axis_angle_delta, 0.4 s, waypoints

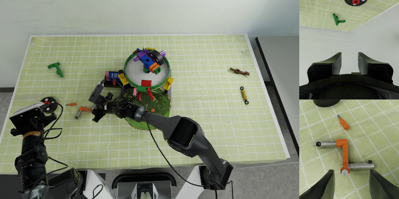R 313 219 83, 30 65 -70, 91 -42 -1, 40. L 244 401 228, 83 36 -42, -40 92 0, 29. Camera -3 1 868, 41 -4 -91, -4 -100 3

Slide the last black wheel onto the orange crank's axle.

right position: -0.9 0.3 -1.9; rotation: -0.90 0.11 0.43 1.6; gripper: 4.1
left position: 0.0 0.0 0.0; rotation: -0.65 -0.75 0.10 0.2; gripper: 2.9
